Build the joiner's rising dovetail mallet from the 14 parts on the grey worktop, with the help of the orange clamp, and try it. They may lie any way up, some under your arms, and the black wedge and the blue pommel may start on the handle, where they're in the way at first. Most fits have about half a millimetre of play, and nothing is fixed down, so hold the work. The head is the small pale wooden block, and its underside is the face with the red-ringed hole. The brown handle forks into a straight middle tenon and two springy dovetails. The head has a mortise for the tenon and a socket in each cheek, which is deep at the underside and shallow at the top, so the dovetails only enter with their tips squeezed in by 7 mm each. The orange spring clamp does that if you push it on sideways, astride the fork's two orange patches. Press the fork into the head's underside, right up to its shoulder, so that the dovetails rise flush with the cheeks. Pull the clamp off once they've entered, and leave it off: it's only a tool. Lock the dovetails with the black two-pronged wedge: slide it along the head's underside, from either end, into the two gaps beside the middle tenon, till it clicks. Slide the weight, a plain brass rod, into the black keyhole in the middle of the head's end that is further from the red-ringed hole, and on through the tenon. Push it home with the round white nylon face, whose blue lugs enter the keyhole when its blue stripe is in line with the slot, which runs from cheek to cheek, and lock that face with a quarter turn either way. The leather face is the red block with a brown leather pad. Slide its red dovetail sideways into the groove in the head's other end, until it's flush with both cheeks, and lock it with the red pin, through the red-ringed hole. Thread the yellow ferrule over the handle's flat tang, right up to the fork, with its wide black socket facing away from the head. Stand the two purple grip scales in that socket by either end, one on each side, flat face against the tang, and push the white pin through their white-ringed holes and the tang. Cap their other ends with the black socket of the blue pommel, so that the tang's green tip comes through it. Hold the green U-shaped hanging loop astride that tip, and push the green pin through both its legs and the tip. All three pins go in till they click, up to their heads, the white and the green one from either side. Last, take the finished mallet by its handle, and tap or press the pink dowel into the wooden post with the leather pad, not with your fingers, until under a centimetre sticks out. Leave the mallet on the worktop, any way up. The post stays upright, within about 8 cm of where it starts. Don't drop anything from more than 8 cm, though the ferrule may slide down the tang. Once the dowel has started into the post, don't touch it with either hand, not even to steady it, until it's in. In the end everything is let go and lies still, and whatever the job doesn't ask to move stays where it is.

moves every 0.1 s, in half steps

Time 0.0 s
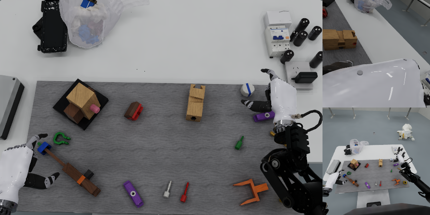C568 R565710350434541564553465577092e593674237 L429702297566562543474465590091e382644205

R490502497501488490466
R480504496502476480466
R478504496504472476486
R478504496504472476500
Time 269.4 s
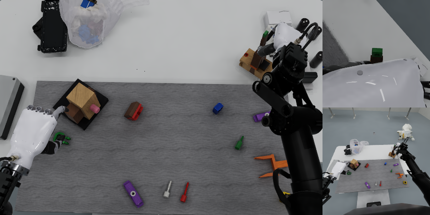C568 R570693374455571554560480577020e570656268 L437694316551576540521444580063e382643224

R494500501
hold
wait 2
R505486506
R509472511
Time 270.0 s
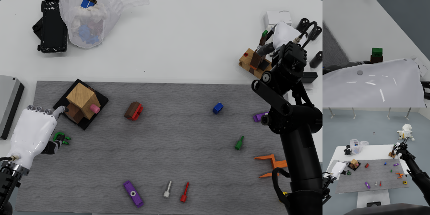C568 R569692375455571553560481577020e570656268 L437694316551576540521444580063e382643224

R512474503504492500490
R517486490510484499490
R522500480512480497490
R522504478512480497490
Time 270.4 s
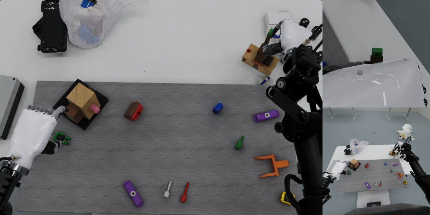C568 R572689373449568553551474582020e577659264 L437694316551576540521444580063e382643224

R520502478512480497490
R520504478512478495490
R520504480510480495490
R518504482508484497490
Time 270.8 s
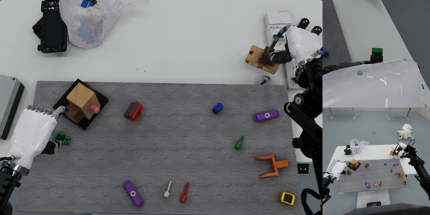C568 R575689369443565550538467587020e586663258 L437694316551576540521444580063e382643224

R515500485508486497490
R513500487508488497490
R513502487508488497490
R513502487508486497490
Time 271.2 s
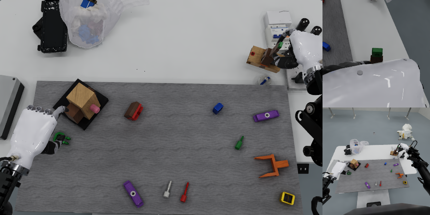C568 R577689367438563548529462588020e590664254 L437694316551576540521444580063e382643224

R511502489506490497490
R510502495
hold
hold
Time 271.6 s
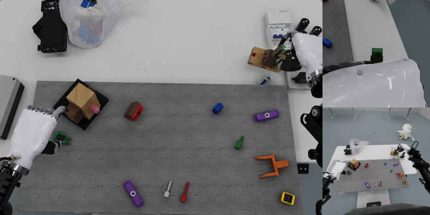C568 R578689366438562547526460588020e592664252 L437694316551576540521444580063e382643224

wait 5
R504508496502496500490
R509516491502494500490
R515526487502494500490
R515526487504494498490
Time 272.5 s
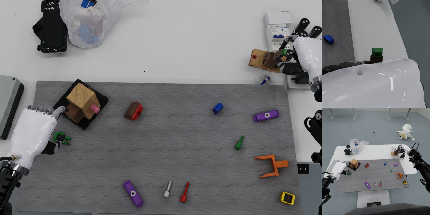C568 R579692364436562546522457588020e594664250 L437694316551576540521444580063e382643224

R513526487502494498490
R513524487502494500490
R511520487504494500490
R511520487
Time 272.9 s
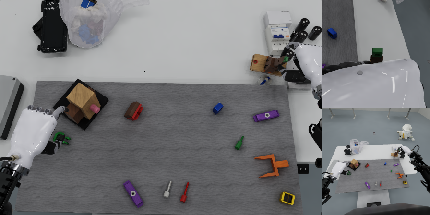C568 R581696362434561544518455588020e595665248 L437694316551576540521444580063e382643224

R505514487
R501506488
R487502493
R478502498
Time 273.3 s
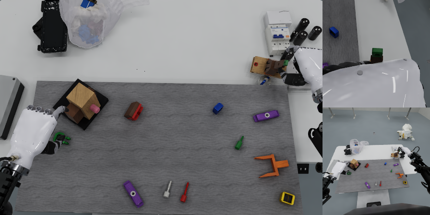C568 R581697361435561545518454587020e595666246 L437694316551576540521444580063e382643224

R470504501
R466504501
R468504501
R466504501
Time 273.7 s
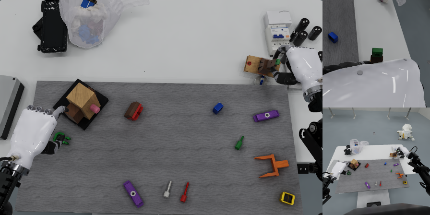C568 R576697361435561545518454587020e594667247 L437694316551576540521444580063e382643224

R468506501
R466504501
R466504501
R466504501
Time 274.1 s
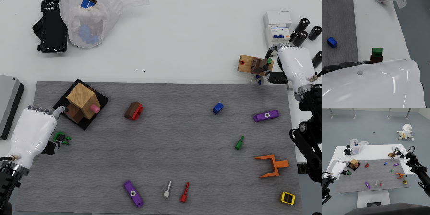C568 R570697362435561545518454587020e592669248 L437694316551576540521444580063e382643224

R466506501
R466504501
R468504501
R472504501
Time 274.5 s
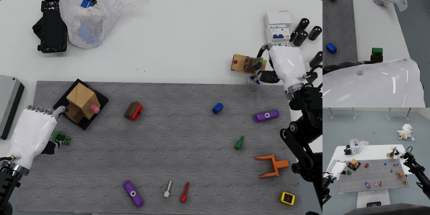C568 R565697362435561545518454587020e589669249 L437694316551576540521444580063e382643224

R478504500
R484504499
R484504499
R484504499
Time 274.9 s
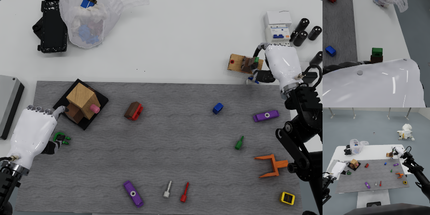C568 R563697363435561545518455587020e588670249 L437694316551576540521444580063e382643224

R480504500
R480504500
R486504497
R492504497
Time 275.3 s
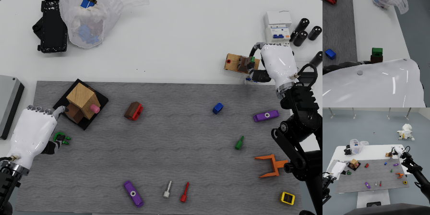C568 R560697363434561545518454587020e587670250 L437694316551576540521444580063e382643224

R496504498
R496504498
R498504498
R498504498
R498504498
R498504498
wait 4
R524500502
R547500504500498500490
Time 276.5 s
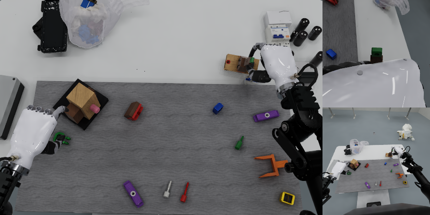C568 R560697363434561544517455588020e587670250 L437694316551576540521444580063e382643224

R564500500
R568496496502502502490
R564492492
R563494490502500502490
